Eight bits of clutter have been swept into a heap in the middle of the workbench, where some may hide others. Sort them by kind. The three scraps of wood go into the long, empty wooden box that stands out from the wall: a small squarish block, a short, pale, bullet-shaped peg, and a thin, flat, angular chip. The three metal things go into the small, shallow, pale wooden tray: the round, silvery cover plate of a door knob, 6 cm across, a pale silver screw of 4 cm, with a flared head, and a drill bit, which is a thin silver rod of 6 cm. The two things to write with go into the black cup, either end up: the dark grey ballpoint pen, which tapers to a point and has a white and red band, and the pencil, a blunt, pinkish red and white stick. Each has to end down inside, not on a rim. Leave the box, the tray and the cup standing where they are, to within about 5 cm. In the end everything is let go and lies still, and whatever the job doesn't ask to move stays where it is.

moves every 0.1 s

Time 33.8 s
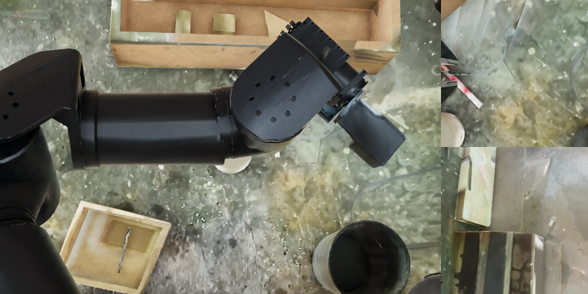C578 R603683355483528594599502517107e616680220 L537700302501600501432501426019e460640270

L500508503
L500503500
hold
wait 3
L499503499
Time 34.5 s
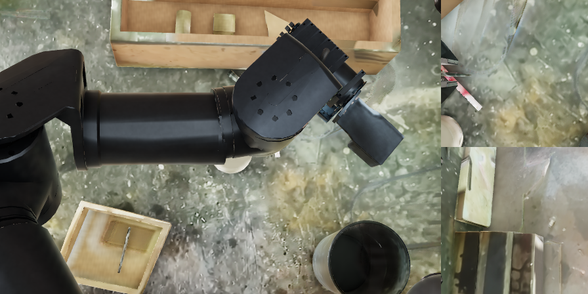C578 R603683355483528594599502517107e616680220 L537701303501600501433501426019e460640271

L497505499
L497504499
L498505500e500494503
L500506500e501493504
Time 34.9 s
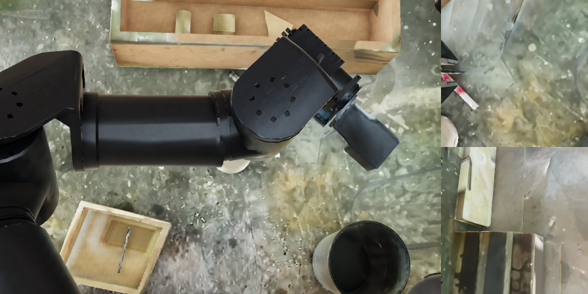C578 R603683355483528594599502517107e616680220 L537704302502600500432501426019e460640270

L498504502
L499505502
L500506502
L500506500
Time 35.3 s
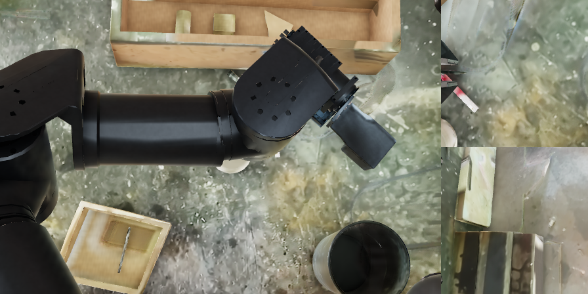C578 R603683355483528594599502517107e616680220 L537706302501600501433501426019e460639271

L500506500
L500506500
L500503500e502496503
Le501495503
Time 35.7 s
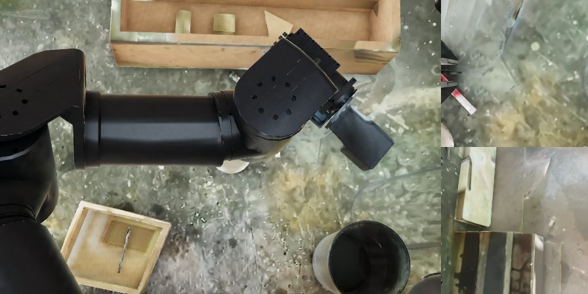C578 R603683355483528594599502517107e616680220 L537707303502600501433502426019e460639271

L500500500
hold
L500499500
hold
L499499500500500500480
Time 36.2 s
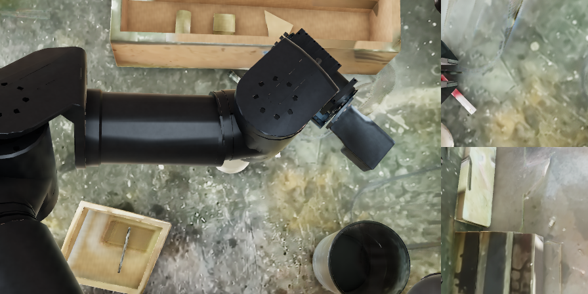C578 R603683355483528594599502517107e616680220 L537707302501600501432502426014e461639271

L499499500500500500480
L499500501500500500490
L499500501500500500495
L499500501500500500495
L499500501500500500495
L499492501
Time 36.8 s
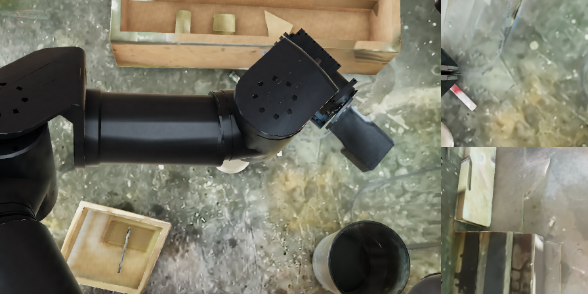C578 R603683355483528594599502517107e616680220 L537707302501600501432501427005e460638271

L499484500
L501469501
L502460502
L503472503
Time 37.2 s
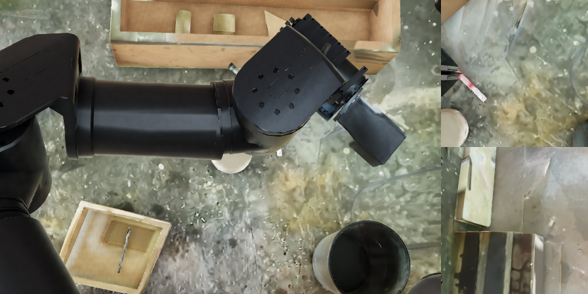C578 R603683355483528594599502517107e616680220 L537696302501600500432501426005e459634273

L502489502
hold
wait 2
L503493494497500498495
L505488488494501495495
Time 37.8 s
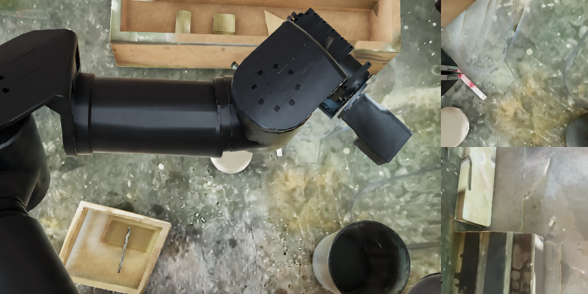C578 R603683355483528594599502517107e616680220 L537693301503600498432501427005e458633273

L511476475489502490495
L515467463484503486495
L518459458481504483495e486500493
L518457455479504481495e488502492
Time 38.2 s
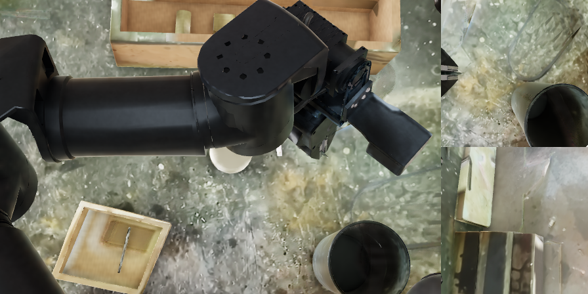C578 R603683355483528594599502517107e616680220 L544679284524593472428497430005e454634270

L519454457481504481495
L519455456480504481495
L519456454479504481495
L519456454479504481495
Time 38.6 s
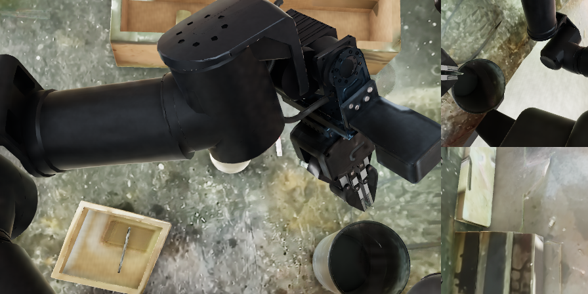C578 R603683355483528594599502517107e616680220 L552660265544571444423497436005e453640266

L519457454479504482495
L519458456480503482495
L516467462485502486495
L513475467489502491495
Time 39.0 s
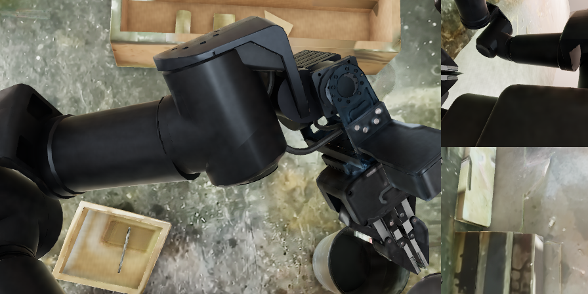C578 R603683355483528594599502517107e616680220 L559646250554546429421500439005e456649262

L509490477495501496495
L506503486
L502521494
L500535498
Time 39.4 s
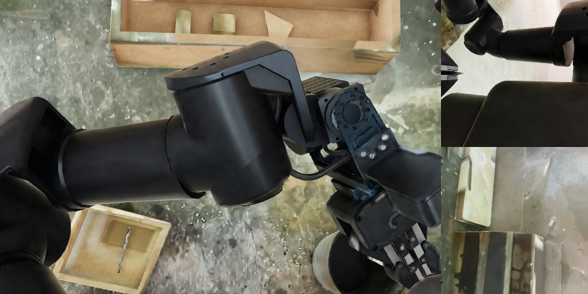C578 R603683355483528594599502517107e616680220 L562648244555541428420502440005e457653259

L498542500
L498542500
L498540500
L498539500
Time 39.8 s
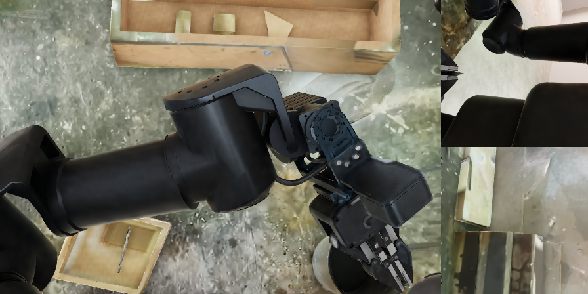C578 R603683355483528594599502517107e616680220 L561665245555541427420501440005e454657253

L498531500
L499524499
L499519499
L499518499
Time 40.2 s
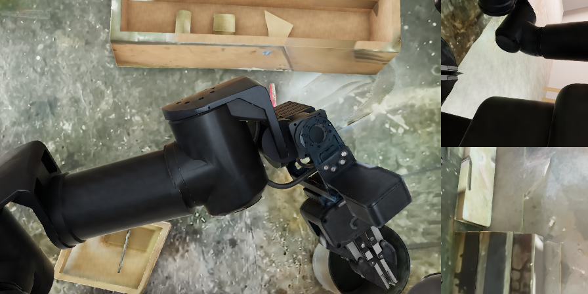C578 R603683355483528594599502517107e616680220 L561674245555541427420501440005e454659250

L499510499499500500515e502506493
L500503499499500500515e502505495
L501499500500500499512
hold
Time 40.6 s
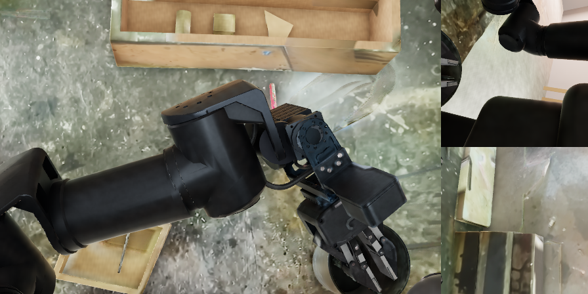C578 R603683355483528594599502517107e616680220 L561675245555540427420500440018e454660248

hold
hold
hold
L500489501501496505500
L500478502502491509500
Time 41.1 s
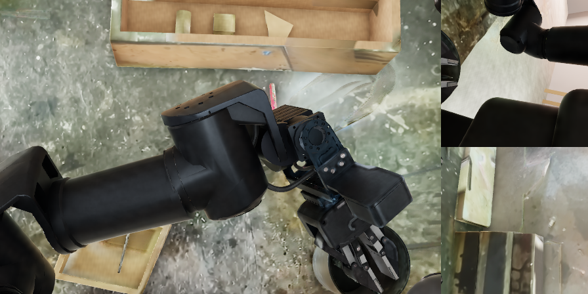C578 R603683355483528594599502517107e616680220 L561673245556543429423495436019e453659249

L494474513506488511500
L489478524506487514500
L483491538508483517500
L479503547509480519500
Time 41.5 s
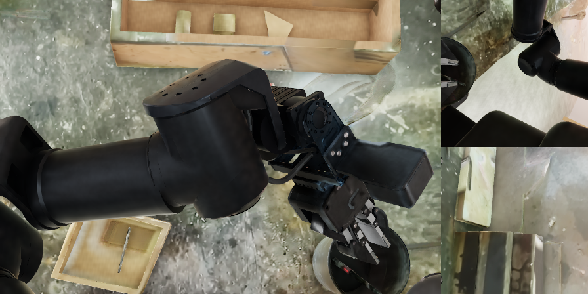C578 R603683355483528594599502517107e616680220 L556668253558558443438486423019e451652255

L477512549508478521500
L478516549509478522500
L477518547508479522506
L478519546508480521506
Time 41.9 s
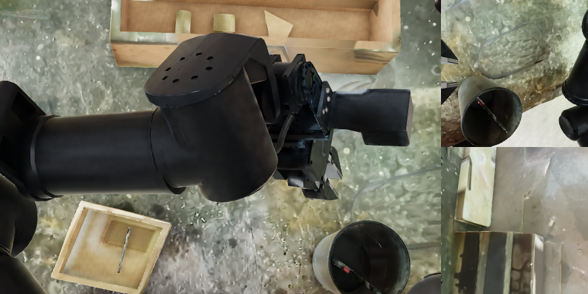C578 R603683355483528594599502517107e616680220 L545675273550580468473479406021e451644262

L478520546508479522500
L478520546507479522500
L474520553509478524493
L471524558510474527493e527436533
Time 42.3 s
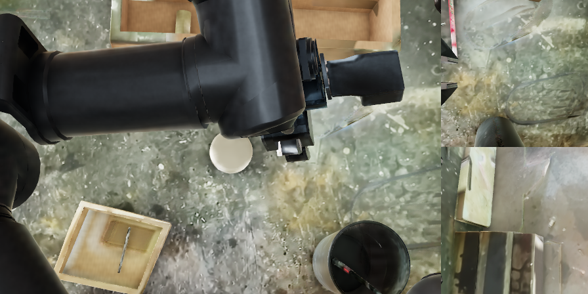C578 R603683355483528594599502517107e616680220 L537685289530594486506484402021e456628273

L471529555510473528495e535451528
L471533552510473528500e541468523
L478535538508478523500e536482516
L485535523505484517500e529491511
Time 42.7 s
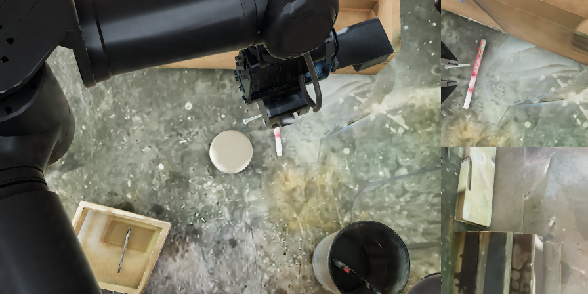C578 R603683355483528594599502517107e616680220 L530697302505600499536497407018e467619281

L491528509502493508500
L496519502501499503500
L499510499
L500505498e501494501
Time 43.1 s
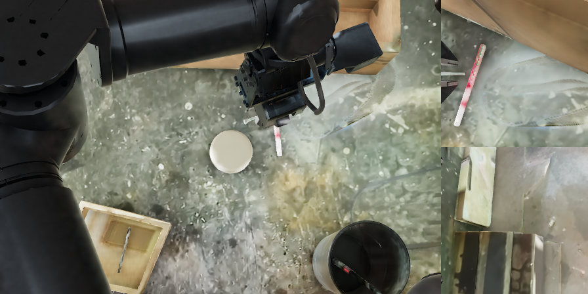C578 R603683355483528594599502517107e616680220 L529703304501600500539500408018e470619282

Le500493501
L498499501
hold
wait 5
L500503500
